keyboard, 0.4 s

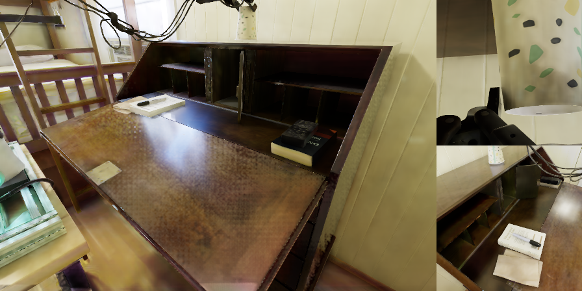R 111 -81 945, 63 60 50, -63 1 78, 65. Camera 283, 0 47 88, 100 1 0

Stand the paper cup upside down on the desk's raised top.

> a1
